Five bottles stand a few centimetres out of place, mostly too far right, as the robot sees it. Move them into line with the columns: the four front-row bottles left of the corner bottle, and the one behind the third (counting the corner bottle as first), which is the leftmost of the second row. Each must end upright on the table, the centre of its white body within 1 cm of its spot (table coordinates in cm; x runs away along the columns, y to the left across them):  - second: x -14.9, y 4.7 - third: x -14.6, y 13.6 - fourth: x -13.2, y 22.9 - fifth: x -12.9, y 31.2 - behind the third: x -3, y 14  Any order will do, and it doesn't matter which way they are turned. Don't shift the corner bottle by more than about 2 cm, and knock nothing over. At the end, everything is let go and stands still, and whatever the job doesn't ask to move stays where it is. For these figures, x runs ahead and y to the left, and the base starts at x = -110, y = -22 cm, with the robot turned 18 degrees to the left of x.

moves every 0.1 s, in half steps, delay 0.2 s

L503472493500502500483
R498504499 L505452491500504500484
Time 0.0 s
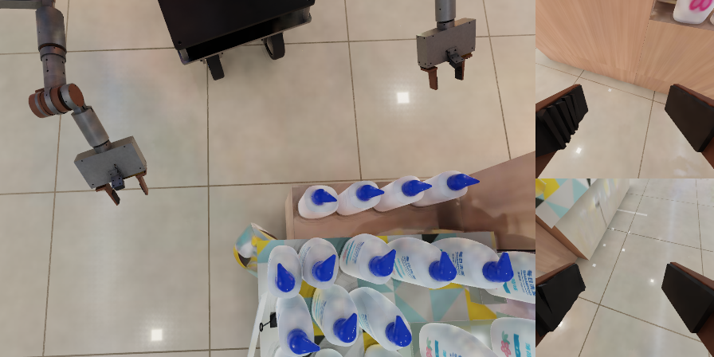C579 R409745278524569432406500466072e361697400 L627742359527566430407499464072e585697484 E500537

R497504501 L510430485500506500500
L511420483501506498500
L511408476499506497500
L511404476500508500500
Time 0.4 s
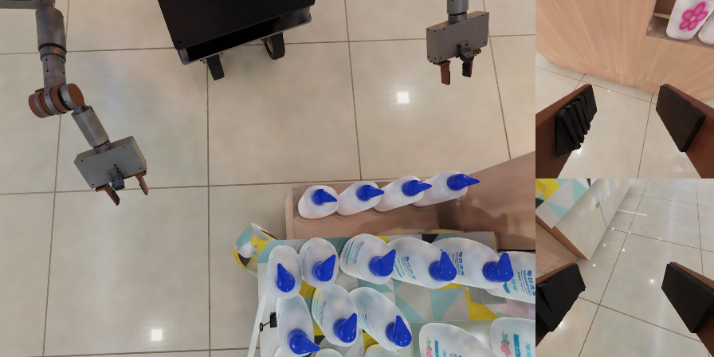C579 R409745278524569432406500466072e361697400 L629727356525566429406499466055e593695481 E500537

L513402477500508500500
L515402476498506499500
L514402475498506499500
L514402475499508497500
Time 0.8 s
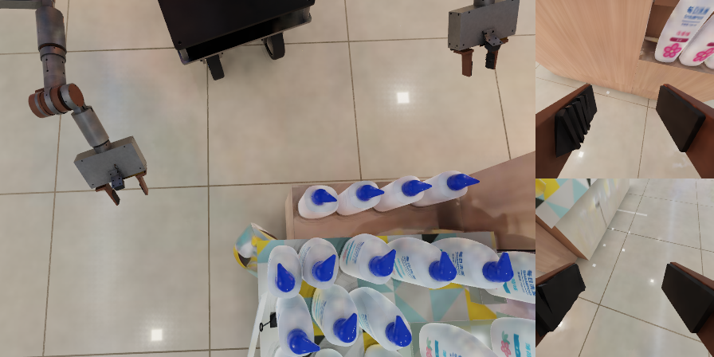C579 R409745278524569432406500466072e361697400 L631705350521565427404499471055e604691472 E500537

L514402475499508497500
L514402475500506500500
L514400475498506499500
L514398475498506499500
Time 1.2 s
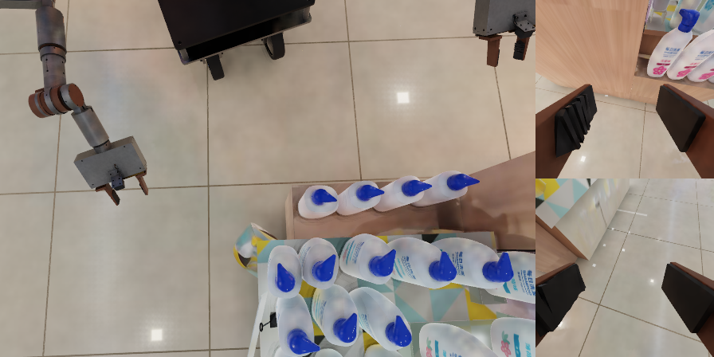C579 R409745278524569432406500466072e361697400 L633687346517565426403499477055e614685462 E500537

L514400475501506498500
L516400474499508497500e532446433
L515406476498508499500e525446439
L513410477497506501500
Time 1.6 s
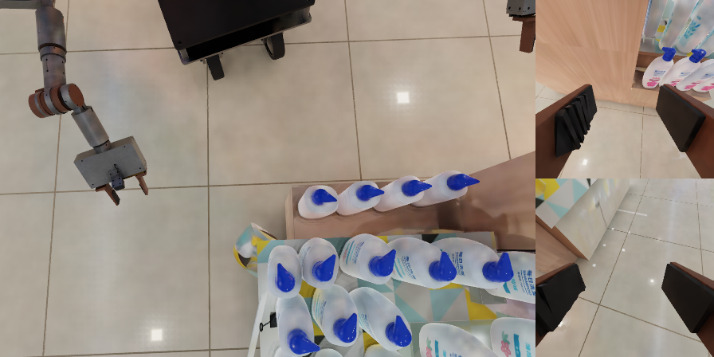C579 R409745278524569432406500466072e361697400 L636661340513564425401500483055e625673447 E500537

L511422481
L510436485501502498500
L505468491
L503494497
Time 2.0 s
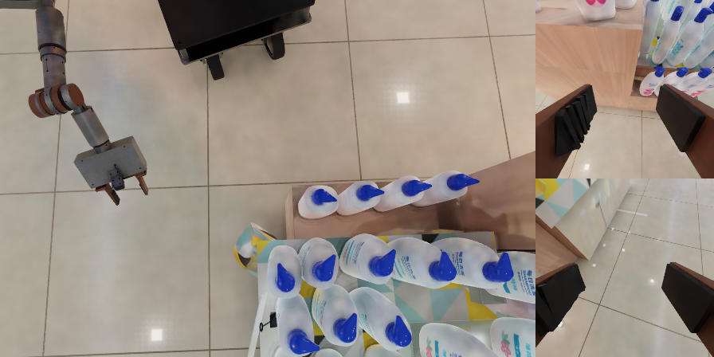C579 R409745278524569432406500466072e361697400 L638644336510564423401500486055e629663437 E500537

L500506500
L500506500
L502504501
L502506501
L500506500
L500506500
L502506501
L502506501
L502506501
L500504500
L500504500
hold
L502504501
L502504501
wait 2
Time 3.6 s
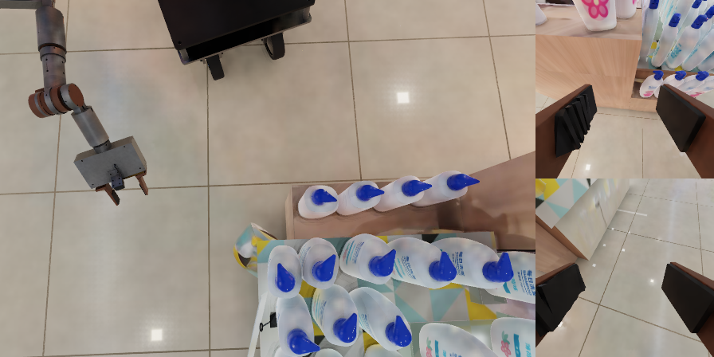C579 R409745278524569432406500466072e361697400 L638643335511563423401500486055e630660433 E500537

B505500495
B510500490
B515500486
B518500483
B519500481
B519500481
B519499480
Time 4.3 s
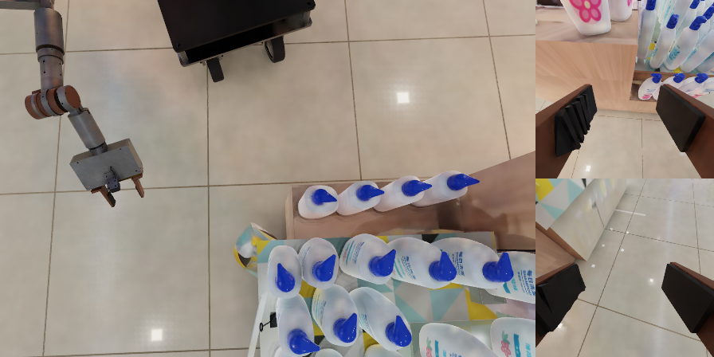C579 R405745276523569431405500469072e361697399 L636643327508563423401500489055e631660427 E500537

B519499480
B519499480
B519499480
B519499480
